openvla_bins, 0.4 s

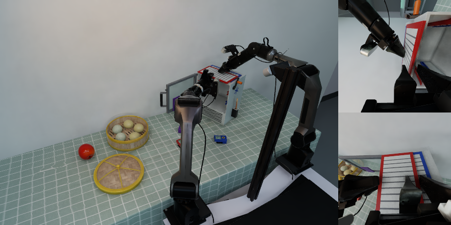R 286 -230 1288, -55 31 77, 70 -32 63, 31. L 220 -179 1240, 58 -48 66, 1 81 58, 35. Camera 841, 0 -82 -58

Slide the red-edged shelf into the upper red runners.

123 131 123 128 128 128 82 128 128 128 128 128 127 88
